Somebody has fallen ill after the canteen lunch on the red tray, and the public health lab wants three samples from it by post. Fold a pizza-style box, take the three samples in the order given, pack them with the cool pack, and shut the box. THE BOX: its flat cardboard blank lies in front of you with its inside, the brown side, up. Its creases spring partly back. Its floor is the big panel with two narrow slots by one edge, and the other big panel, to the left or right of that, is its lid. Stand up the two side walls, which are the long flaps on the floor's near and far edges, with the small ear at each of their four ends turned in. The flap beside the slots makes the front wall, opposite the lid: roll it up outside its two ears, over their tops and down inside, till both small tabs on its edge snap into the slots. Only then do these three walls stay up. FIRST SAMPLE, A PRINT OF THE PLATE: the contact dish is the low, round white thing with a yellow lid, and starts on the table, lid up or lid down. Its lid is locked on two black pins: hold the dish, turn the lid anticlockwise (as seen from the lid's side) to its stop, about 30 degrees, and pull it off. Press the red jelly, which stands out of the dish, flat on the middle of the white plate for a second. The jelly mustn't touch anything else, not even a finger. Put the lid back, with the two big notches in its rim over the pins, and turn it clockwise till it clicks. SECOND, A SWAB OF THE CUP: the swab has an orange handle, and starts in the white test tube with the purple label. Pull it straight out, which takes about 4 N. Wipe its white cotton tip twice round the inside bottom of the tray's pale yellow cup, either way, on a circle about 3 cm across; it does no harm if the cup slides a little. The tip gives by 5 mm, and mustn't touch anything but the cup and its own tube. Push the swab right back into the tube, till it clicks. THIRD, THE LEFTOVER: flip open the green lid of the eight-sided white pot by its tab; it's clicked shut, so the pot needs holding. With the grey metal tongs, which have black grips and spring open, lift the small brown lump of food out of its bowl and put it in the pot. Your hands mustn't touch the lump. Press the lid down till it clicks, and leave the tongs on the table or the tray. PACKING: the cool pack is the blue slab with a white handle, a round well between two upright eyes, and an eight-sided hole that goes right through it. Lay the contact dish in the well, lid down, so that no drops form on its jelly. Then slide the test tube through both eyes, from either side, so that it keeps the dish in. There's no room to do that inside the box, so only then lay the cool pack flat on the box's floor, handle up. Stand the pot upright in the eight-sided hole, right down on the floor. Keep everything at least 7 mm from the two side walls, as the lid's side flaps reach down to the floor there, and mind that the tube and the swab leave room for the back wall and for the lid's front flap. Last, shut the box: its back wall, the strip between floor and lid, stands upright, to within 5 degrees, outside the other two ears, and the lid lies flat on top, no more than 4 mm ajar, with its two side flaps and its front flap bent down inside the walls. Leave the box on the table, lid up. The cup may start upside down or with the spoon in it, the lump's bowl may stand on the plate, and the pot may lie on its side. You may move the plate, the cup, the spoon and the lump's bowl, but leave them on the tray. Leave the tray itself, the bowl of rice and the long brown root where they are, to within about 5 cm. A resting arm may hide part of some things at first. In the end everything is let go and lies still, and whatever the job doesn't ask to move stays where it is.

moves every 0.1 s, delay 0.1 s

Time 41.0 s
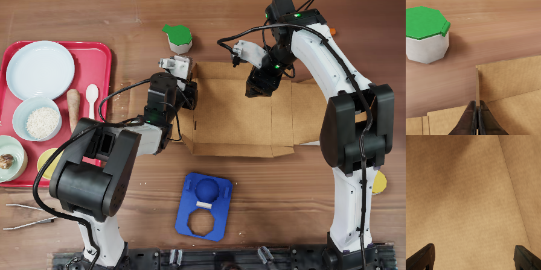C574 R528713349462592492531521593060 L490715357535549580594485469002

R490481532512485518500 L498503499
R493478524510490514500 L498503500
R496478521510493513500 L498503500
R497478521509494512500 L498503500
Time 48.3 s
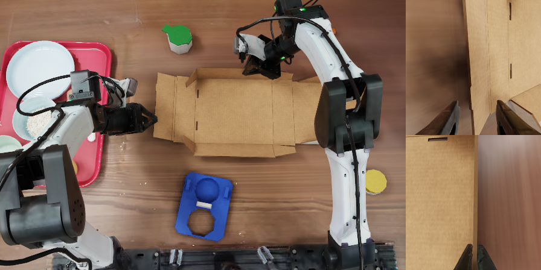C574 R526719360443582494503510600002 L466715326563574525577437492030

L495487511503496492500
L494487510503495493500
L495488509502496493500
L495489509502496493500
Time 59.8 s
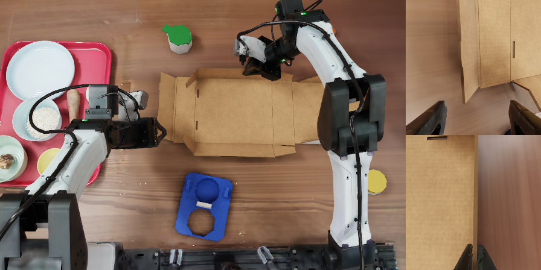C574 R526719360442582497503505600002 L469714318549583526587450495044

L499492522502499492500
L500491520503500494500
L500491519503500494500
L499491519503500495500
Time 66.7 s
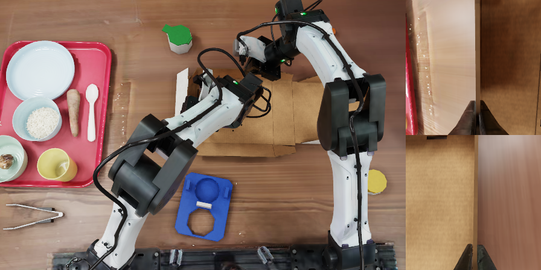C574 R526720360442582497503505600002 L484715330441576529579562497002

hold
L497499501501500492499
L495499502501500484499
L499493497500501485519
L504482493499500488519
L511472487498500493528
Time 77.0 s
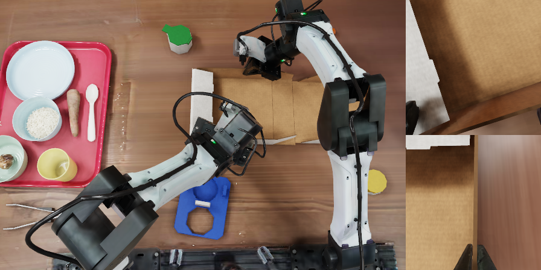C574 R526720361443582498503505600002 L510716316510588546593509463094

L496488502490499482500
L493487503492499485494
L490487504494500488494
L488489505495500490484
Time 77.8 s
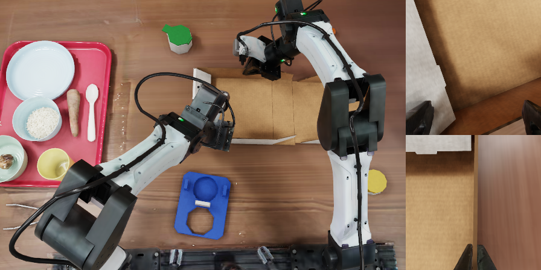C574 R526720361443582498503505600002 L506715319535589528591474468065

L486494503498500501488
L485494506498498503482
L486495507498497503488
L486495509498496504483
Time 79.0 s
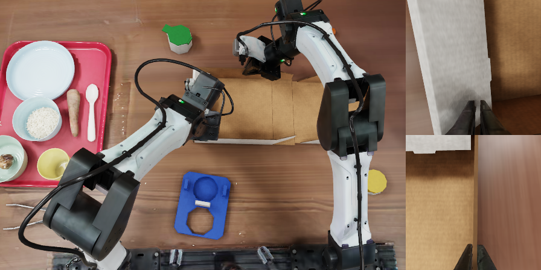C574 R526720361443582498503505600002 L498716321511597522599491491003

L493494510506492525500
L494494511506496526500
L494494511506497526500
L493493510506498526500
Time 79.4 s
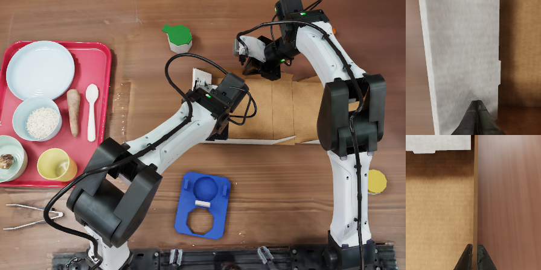C574 R526720361443582498503505600002 L498717321490597521599512495000

L492493510507498525500
L489491511506498520514
L487490511505498515507
L485489510503498510512
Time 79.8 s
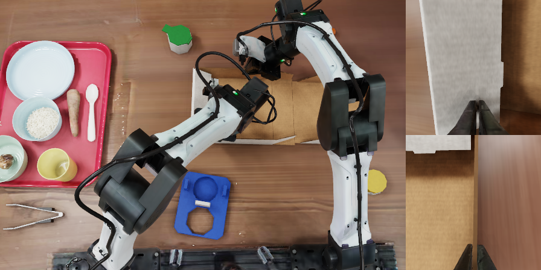C574 R526720361443582498503505600002 L499717321470593522595532495006

L483490510502498508507
L483490510500498502518
L481492510499498497513
L480493509498498495518
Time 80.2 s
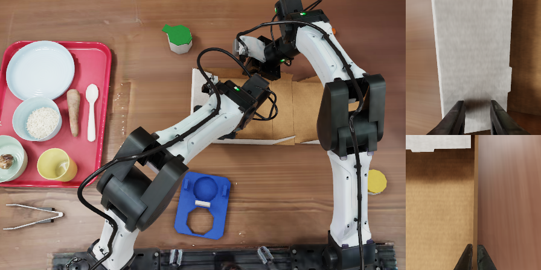C574 R526720360443582498503505600002 L497715322469593520594533496023

L476493507497499496512
L479495504498500499506
L485498501497502495513
L487500500498502491512
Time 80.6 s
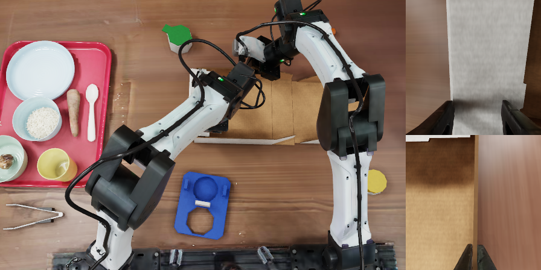C574 R526720361443582498503505600002 L494714325475595517597526499041

L489502500498502485509
L491503498498503482500
L492503497497503481500
L493504497497504480500
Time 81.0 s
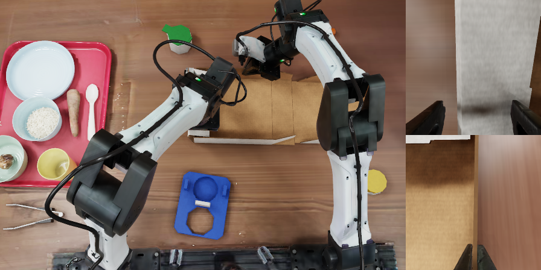C574 R526720361443582498503505600002 L493715326493598516600507500053

L493502496498504488500
L493500496499504495500
L493499496500503501500
L493498496501503502500
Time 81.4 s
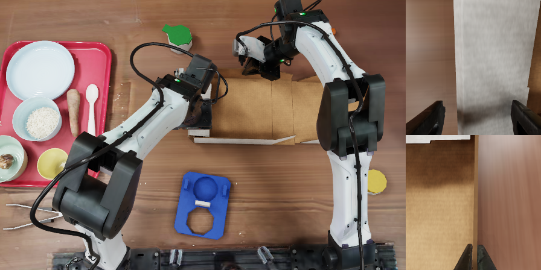C574 R526720361443582498503505600002 L493716326509599514600491499053

L493498496501503502500
L493498496501502502500
L493498496500502502500
L493498497
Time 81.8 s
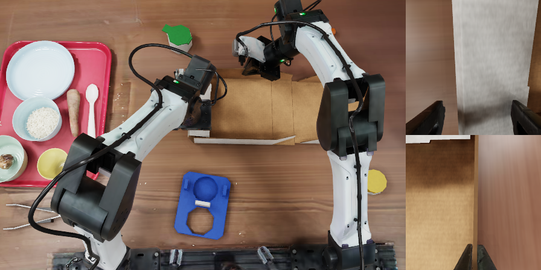C574 R525720360443582498502505600002 L492716326510598515600491498053

L495499499
L496499500
L496499500
L497499500
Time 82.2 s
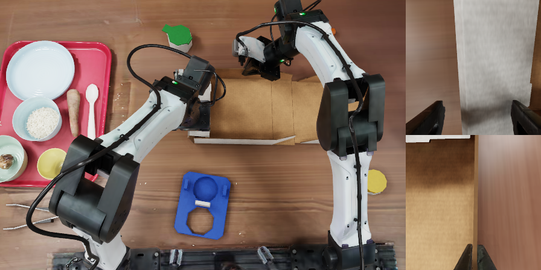C574 R525720360443582497502505600002 L492716325510598515600491496053

L497499500
L498500501
L498500501
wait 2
L503501502500499496500
L508503503500499490500
L511504503500500489491
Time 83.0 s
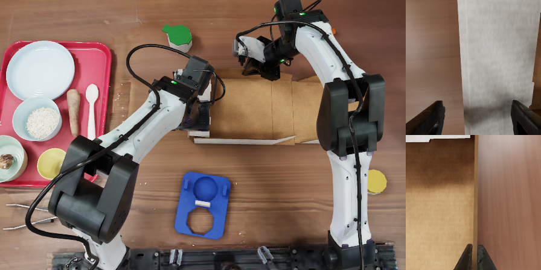C574 R525720360443582497502505600002 L491716325510598515599490497053

L515505503500500490491
L517506504500501495489
L518508504500500498493
L517511506500500502493
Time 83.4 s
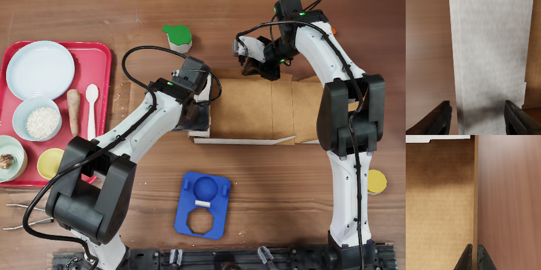C574 R525720360443582497502505600002 L493716325516598515599485497041

L514515508500500505500
L511518509500499507500
L508517509500499507500
L507511509501499505500
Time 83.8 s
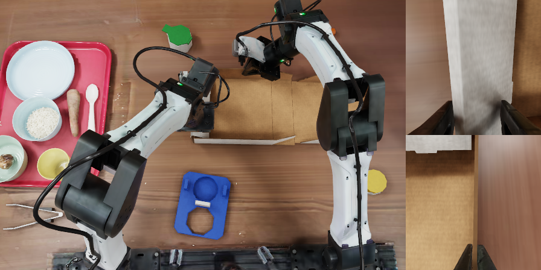C574 R525720360443582497502505600002 L494720325510599514599491496036

L508507510502499504491
L507506510502499504491
L506506509502499503495
L502505509502498504489
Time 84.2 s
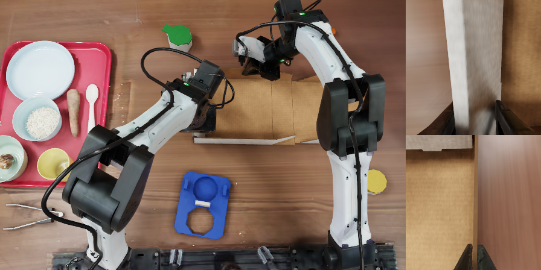C574 R525720360443582498502504600002 L494722326505599514600496495028

L500504509501498504489
L501503509501498503486
L504502508501499501490
L505502508502499500495
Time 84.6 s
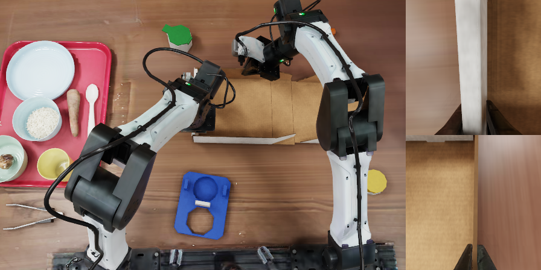C574 R525720360443582498503505600002 L493722326501599514600500496012

L506502508
L507502508
L506502507
L506502507501500499490
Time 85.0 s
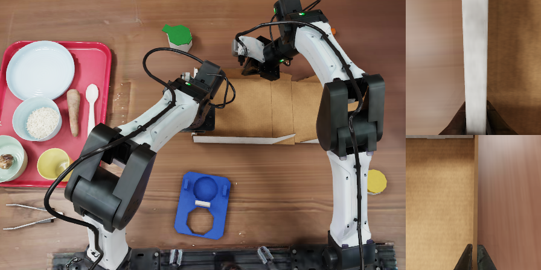C574 R525720360443582498503505600002 L493723326500599514600500497009

L506501506501500499492
L506500505501500498493
L506500504501500498493
L505499503501500498493
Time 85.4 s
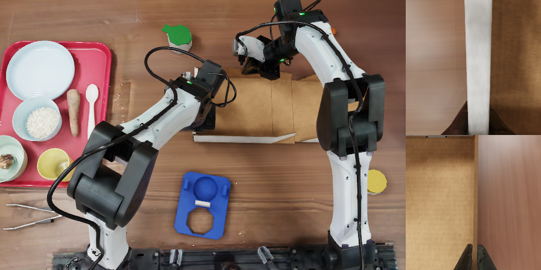C574 R525720361443582498502504600002 L493723327499599514600501497008

L505499503
L505499503
L505499503
L505499503
L505499503
L506499503
L505499503
L505499503
R500500500 L505499503
R500501500 L505499503
R500501501499500500521 L505499503
R500501500500500501521 L505499503
R499501504501500501513 L506499503
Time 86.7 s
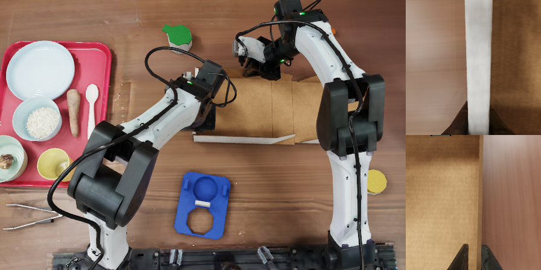C574 R526720359444583496502507600015 L493723327499599514600502496008

R497499508503500502500 L506498502
R497499509504501502500 L506498501
R498499508503501502500 L506498501
R502492505 L505498501
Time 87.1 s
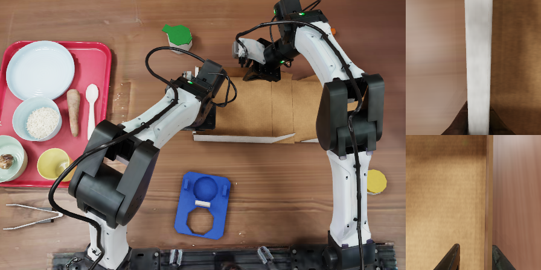C574 R526720359444583495502507600022 L493724328499599515600502496008

R506486502 L504497499
R514473504502500496500 L504497499
R521461505504500491500 L503497500
R522458508506500489500 L501498500
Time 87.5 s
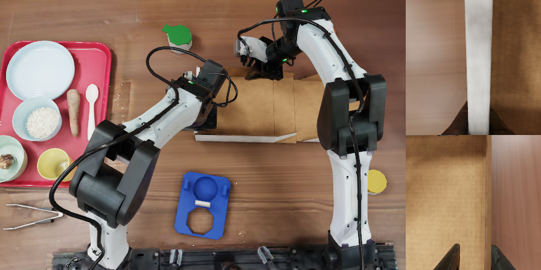C574 R528718359446584494502509600022 L494724327500599515600500496008

R531468511508500487500 L499498501
R541476514509500485500 L499498501
R546482515508500485500 L499498501
R549486516508500484500 L499498501
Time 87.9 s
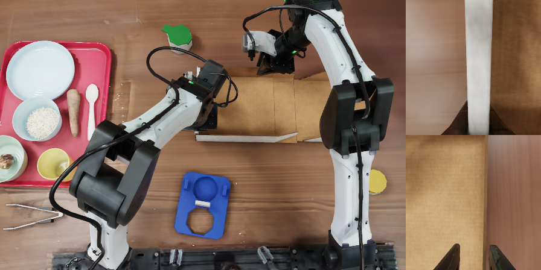C574 R536712359457590494502508600022 L494724327501599515600500497008

R549492515508499484500 L499498501
R547500511506499484500 L499498501
R533507507504499488500 L499498501
R520511505503499492500 L499498501
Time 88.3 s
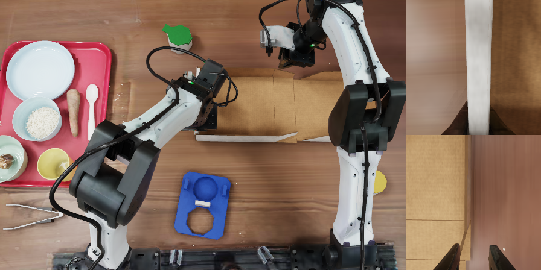C574 R550710363469595499503502600022 L494724327501599515600500497008

R509516501501499495490
R506520498500499497490
R505520498500500498483
R504519498500500498488
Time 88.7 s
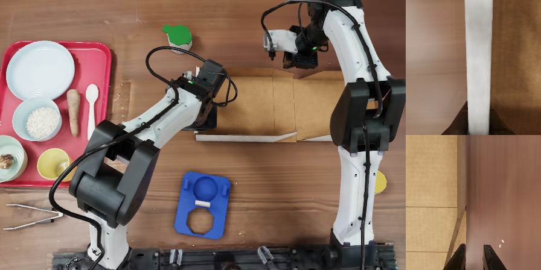C574 R552715364473596501502500600007 L494724327501599515600500497008

R503512497
R503507495
R500502488
R498497483
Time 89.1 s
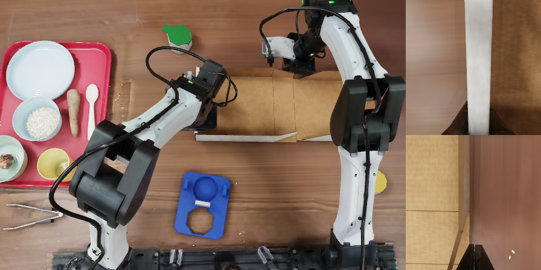C574 R552722362473596499502502600000 L494724327501599515600500497008

R495488479
R493478482505500499500
R487475485505500500500
R482478487505500500500
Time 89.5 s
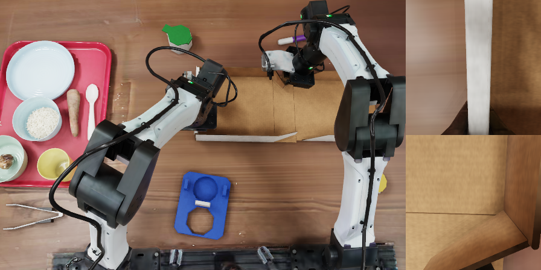C574 R552725355474597496502504600000 L494724327501599515600500497008

R483481492504501500500
R487481495504501500500
R494475501505502500500
R498469503505502500500
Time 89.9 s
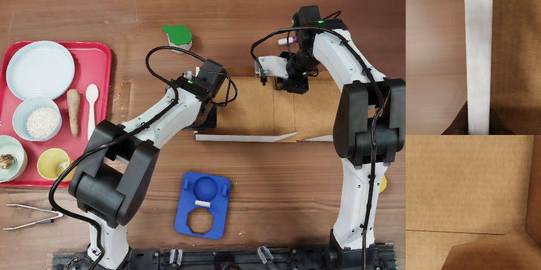C574 R548725351474597496501505600000 L494723328500599515600500497008

R501458495505501500500
R503448489506501500500
R503450490507501500500
R504463479506501500500
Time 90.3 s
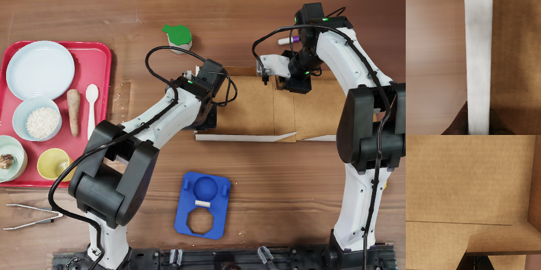C574 R549717349474597497502504600000 L494723328500599515600500497008

R505479467504501500500
R505487460
R504486461504501500500
R504485462505501500500
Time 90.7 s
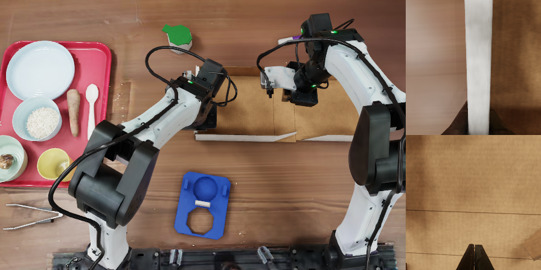C574 R550714337474597496502505600000 L494723328500599515600500497008

R504485463505501500500
R504487462504501500500
R504488461504501500500
R504490462504501500500
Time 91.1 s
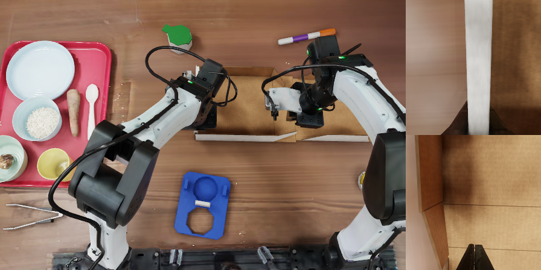C574 R552713321474597496502504600000 L494723328500599515600500497008

R503501467504501500500
R502513470504501500500
R501514477
R500512485
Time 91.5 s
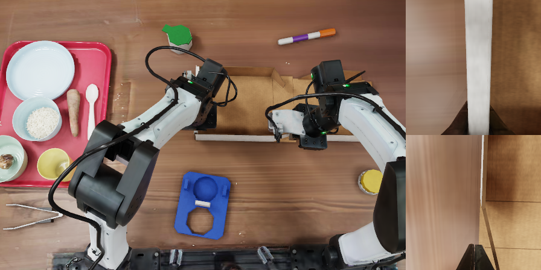C574 R553716312474597498502503600000 L494723328500599515600500497008

R499509497504501500500
R498504502504501500500
R498501502
R496499512
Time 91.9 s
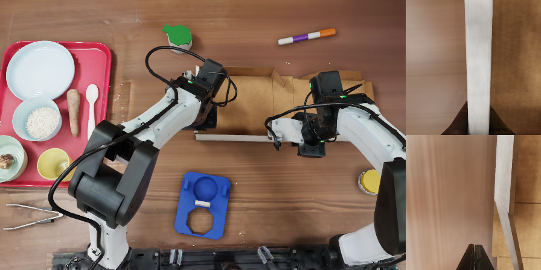C574 R553720310474597499502501600000 L494723328500599515600500497008

R494499521
R491497529
R489494531503500500500
R486493528503501500500
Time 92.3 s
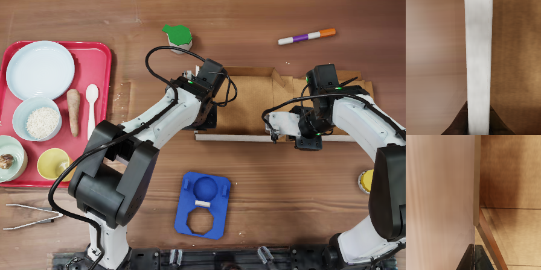C574 R552722316474597498502502600000 L494723328500599515600500497008

R483493524
R485492517
R489492512
R495487507 L500500500500500500523
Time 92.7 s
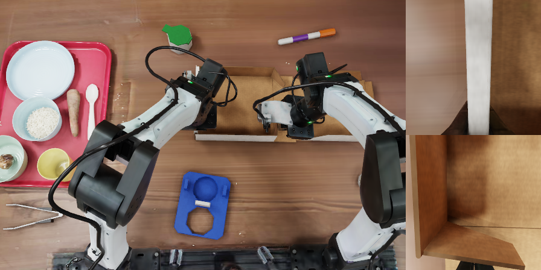C574 R548721322474596499501501600000 L494723328500599515600500497008

R498482504 L500500500500500500523
R499478504503501499500 L500500500500500500516
R500475506504501500500 L500501499
R499473508506501500500
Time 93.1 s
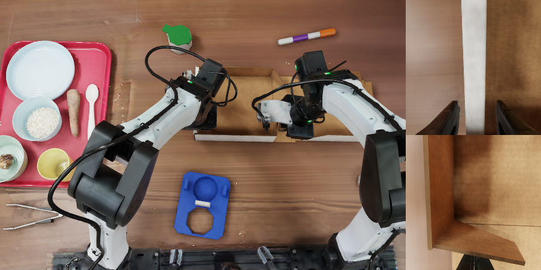C574 R548720320474597496502505600000 L494723328501599515600500497029

R499473510507500500500
R500473510507500500500
R500474509507501500500
R500474508507501500500
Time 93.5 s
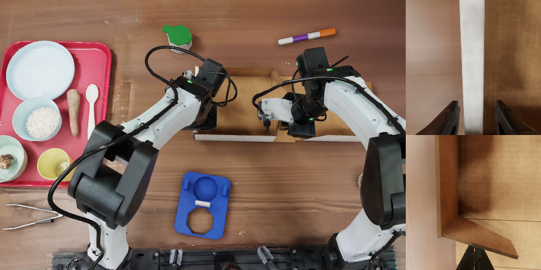C574 R548717320474597495502506600000 L494723328501599515600500497029

R500474509507500500500
R500477509507500500500
R500480509507500500500
R501482508507501500500
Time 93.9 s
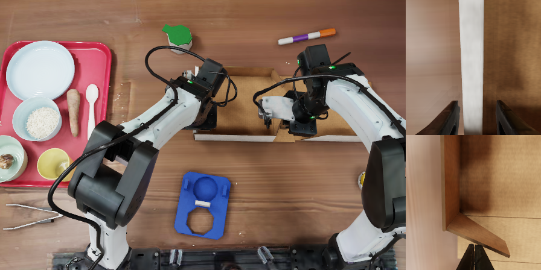C574 R548714320474597495502506600000 L494723328501599515600500497029

R501482508507501500500
R500482508507501500500
R500483508507500500500
R500486507506500500500
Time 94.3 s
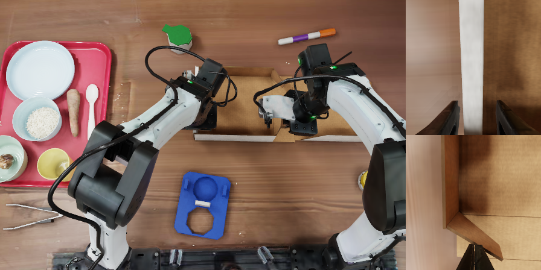C574 R548713321474597497502503600000 L494723328501599515600500497029

R500492505503500500500
R501497502
hold
hold
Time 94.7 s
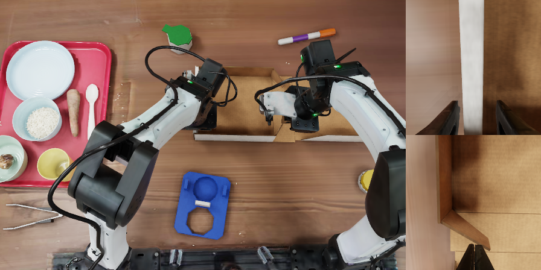C574 R548710322474597501502499600000 L494723328501599515600500497029

hold
R505487497498504499500 L500494499
R511474494497509498500 L500486499
R519478493495517496500 L499465496
R528488493494525494500 L500444497
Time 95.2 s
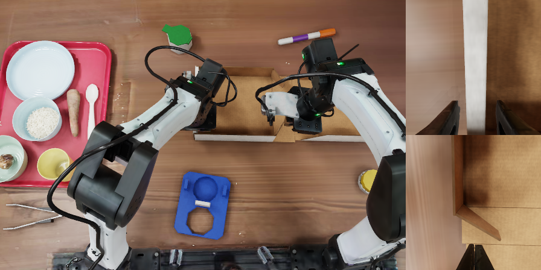C574 R549705320476597498505504600000 L493722326499599513600501497029

R534502489490530493500 L496437504500499494500
R537507485487532492500 L491443508498499489500
R538509481486533491514 L480460507494498484500
R538510479486533491509 L472471506491498480500
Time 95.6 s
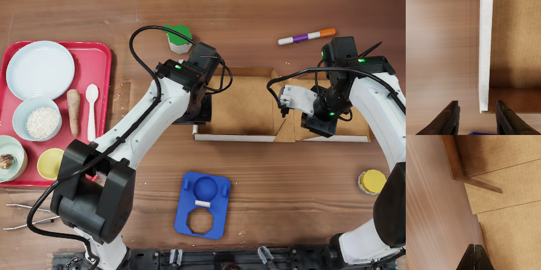C574 R559703317482598495533511594002 L489705325504599510600496499029

R537512478487534491516 L472474505491498477500
R537513476486534491510 L475472505494499475500
R536512475486534490517 L478470506497499473500
R535512476486533490512 L478469506500499472500
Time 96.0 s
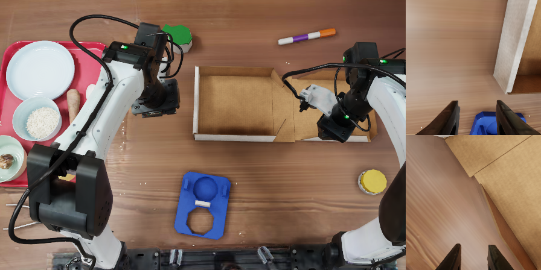C574 R571705312487598488563517576023 L476699326523597499597477510029

R534513476486533490517 L478469507503498472505
R534514475486534491512 L479469506505497473505
R534515475485534491517 L479468506508497473510
R533516474484534491512 L479468507510496473508
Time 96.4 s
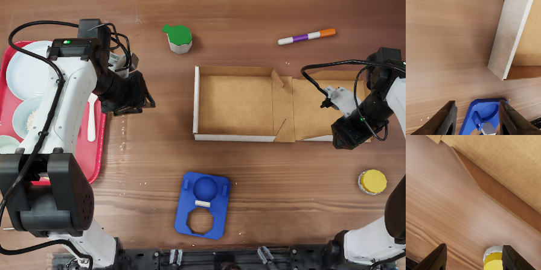C574 R581705308491598483585517549046 L465693327547589501587454518036

R532518474483533491517 L478468507512496474511
R532517475483533491512 L478469507513496475508
R532516476484533491514 L479469506515496476511
R533514477484533490509 L478469507517495477508
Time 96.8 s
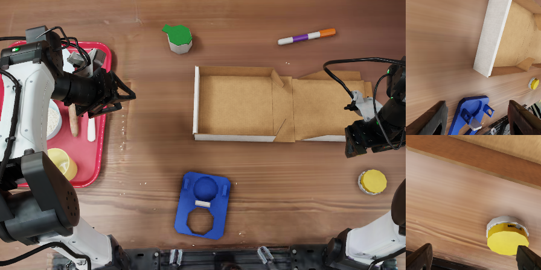C574 R593708300491595471598513512070 L454685328567573515570431521052

R534513479485532490505 L478470507518494478511
R536512480485532489500 L478471506519493478508
R525510486488522492500 L478472505519492479512
R514508491492513495500 L479474504519491480508
